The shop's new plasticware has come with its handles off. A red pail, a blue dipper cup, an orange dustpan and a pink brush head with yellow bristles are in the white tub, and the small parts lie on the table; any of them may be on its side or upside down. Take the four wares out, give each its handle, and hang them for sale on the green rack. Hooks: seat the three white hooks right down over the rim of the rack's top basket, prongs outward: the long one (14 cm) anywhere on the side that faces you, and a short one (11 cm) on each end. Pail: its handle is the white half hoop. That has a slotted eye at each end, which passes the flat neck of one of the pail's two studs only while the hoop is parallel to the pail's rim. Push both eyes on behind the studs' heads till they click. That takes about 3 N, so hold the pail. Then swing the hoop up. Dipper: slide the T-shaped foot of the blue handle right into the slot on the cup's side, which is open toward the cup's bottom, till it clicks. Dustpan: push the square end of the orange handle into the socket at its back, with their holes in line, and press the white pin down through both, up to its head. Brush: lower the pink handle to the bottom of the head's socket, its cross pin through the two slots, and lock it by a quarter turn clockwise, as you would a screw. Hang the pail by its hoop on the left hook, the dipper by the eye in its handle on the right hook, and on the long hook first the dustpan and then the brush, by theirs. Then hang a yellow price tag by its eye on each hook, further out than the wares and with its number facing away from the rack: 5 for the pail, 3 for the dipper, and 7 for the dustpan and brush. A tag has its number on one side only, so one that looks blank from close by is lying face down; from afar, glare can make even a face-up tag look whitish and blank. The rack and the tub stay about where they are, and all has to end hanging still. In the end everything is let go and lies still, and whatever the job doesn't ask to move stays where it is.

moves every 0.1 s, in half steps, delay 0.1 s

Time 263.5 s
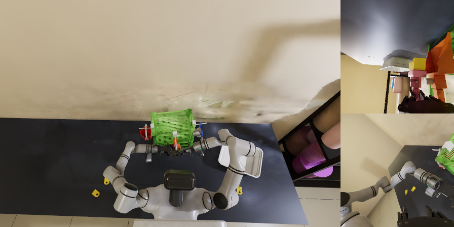C557 R499765347409539485522576561047e580692328 L508808372596526507491508599016e414774317

L500504502
L500504500
L500504500
L500502500500498498514
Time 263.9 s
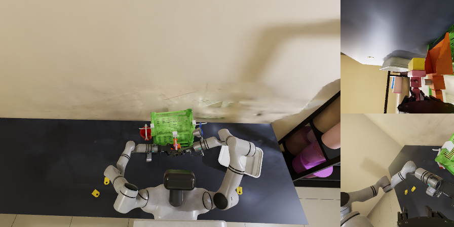C557 R499765347409539485522576561047e580692328 L508808372596526506491508599016e415774318

L500502500500498500512
L500502500500500500511
L498504498
hold
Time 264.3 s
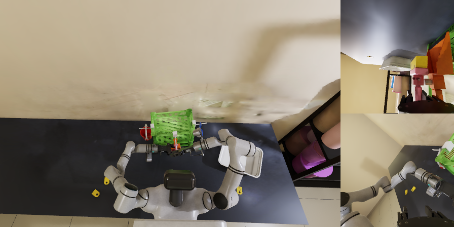C557 R499765347409539485522576561047e580692328 L509808373597525507491508599027e415774318

hold
hold
L488498498
L476496499
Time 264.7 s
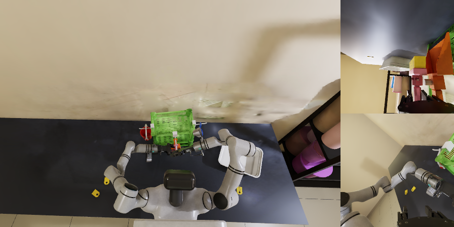C557 R499765347409539485522576561047e580692328 L508808372597525506491508599027e415774318

L468494501
L468496499
L470498499
L480498500
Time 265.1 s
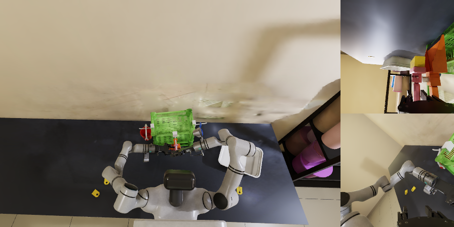C557 R499765347409539485522576561047e580692328 L503807372597525506491508599027e412773317

L462466499500498502513
L440436497500498502513
L454456501502498502509
L480492500
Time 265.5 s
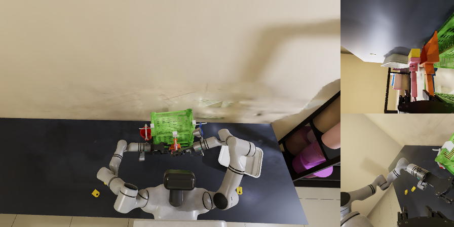C557 R499765347409539485522576561047e580692328 L496798371597525507491508599039e407770315

L496504500
L498504500
L498504500
L498504500
L498504500
L498504500
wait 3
R506508508496506498500e502502500
R529536529482522492500e508510504
R561576559464546485500e514522510
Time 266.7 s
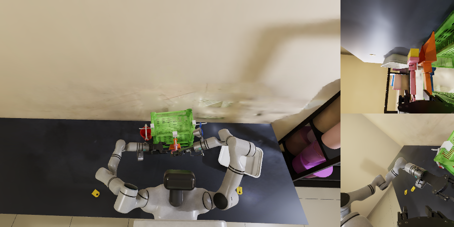C557 R501767349409539487525578558047e581692328 L495798371596525507491508599039e406769315

R600618574449566477500e520532516
R640652569435580471500e526542517
R683678548425592468500e532550517
R722694513423602464500e536556515
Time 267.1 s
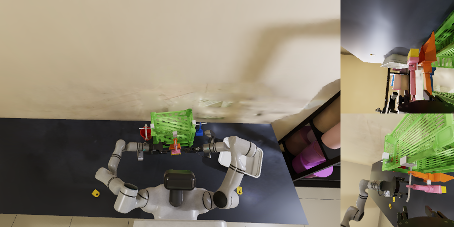C557 R519787361415552509553584513047e584697330 L495798371596525507491508599039e406769315

R751696464421608462500e538560511
R766680410423610462500e538562505
R765654362429606460500e538562501
R746616330435598457500e536558495
